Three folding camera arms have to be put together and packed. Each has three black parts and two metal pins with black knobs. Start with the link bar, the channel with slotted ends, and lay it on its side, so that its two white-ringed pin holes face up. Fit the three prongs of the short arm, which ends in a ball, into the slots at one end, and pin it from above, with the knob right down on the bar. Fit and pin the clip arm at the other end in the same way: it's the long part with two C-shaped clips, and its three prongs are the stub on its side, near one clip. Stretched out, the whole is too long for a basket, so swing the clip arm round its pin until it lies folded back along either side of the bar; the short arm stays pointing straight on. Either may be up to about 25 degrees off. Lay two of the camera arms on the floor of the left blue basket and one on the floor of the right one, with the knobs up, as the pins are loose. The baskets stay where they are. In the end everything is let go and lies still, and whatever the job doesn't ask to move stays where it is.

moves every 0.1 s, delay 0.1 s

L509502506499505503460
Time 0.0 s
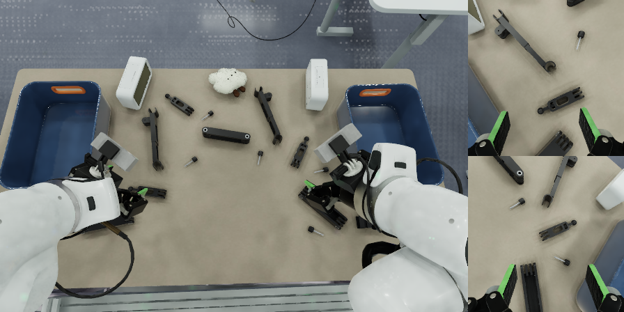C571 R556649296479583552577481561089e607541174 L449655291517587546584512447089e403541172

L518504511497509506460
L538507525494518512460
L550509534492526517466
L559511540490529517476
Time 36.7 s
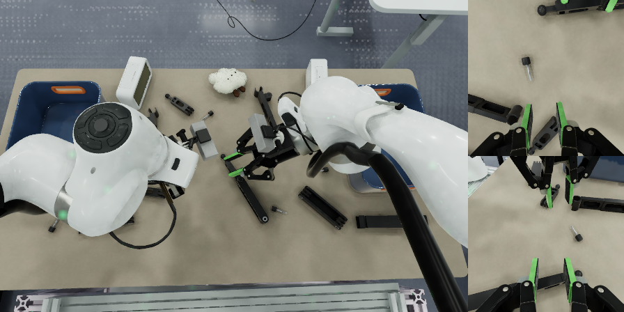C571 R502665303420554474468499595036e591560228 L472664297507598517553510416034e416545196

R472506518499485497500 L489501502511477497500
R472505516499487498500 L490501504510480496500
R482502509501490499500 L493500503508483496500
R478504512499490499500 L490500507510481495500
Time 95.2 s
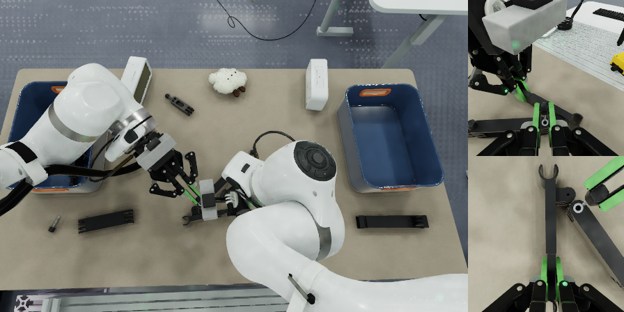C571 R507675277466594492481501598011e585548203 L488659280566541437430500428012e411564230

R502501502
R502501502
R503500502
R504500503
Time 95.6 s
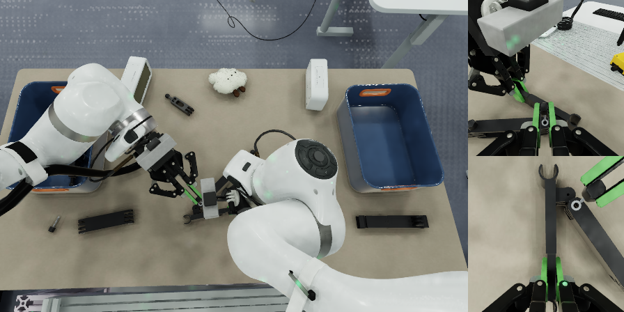C571 R507676277466594492481501598011e585548204 L488659280566541437430500428012e411564230

R505500504
R506501505
R506501505
R506500505
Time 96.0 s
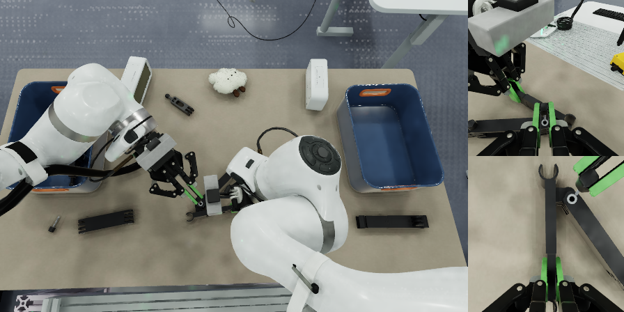C571 R509676279466594492481501598011e585548204 L488659280566541437430500428012e411564230

R504500503
R502500501
hold
hold
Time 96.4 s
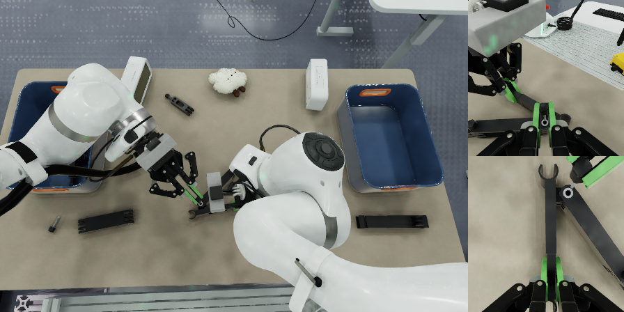C571 R510676280466594492481501598011e585548205 L488659280566541437430500428012e411564230

L501504500
L502508499
L502510499
L502509500
L501506501
L501505501
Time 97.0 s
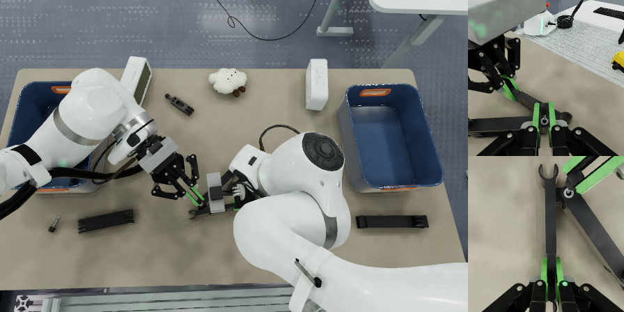C571 R510676280466594492481501598011e585548205 L488662280566541437431500428012e412565231

L501506501
L501506501
L500507501
L500507501
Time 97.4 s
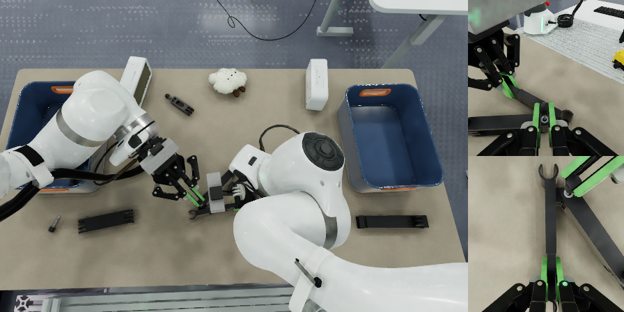C571 R510676280466594492481501598011e585548205 L488664280566541437431500428012e412566232

L500506501
L500503501
hold
hold
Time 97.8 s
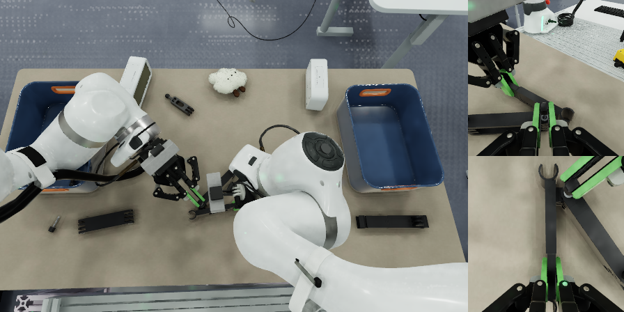C571 R510676280466594492481501598011e585548205 L488665280566541437431500428012e412566232

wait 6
L500503500
L500505500
L501504500
hold
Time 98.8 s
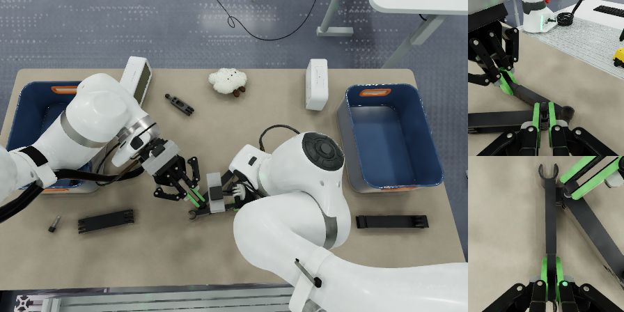C571 R510676280466594492481501598011e585548205 L488666280565541436430500428012e412567233

L500500500501500499515
L499500501500499499515
L498499501500499500515
L498497502500500500508
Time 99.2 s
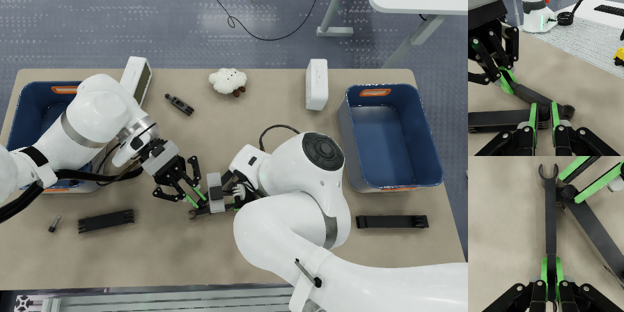C571 R510676280466594492481501598011e585548205 L488667280566541437431500428023e412567233

L491486509
L483477515500500501500
R500500505500493500490 L463465515495494515500
R500500510500487500490 L450460508490488528500
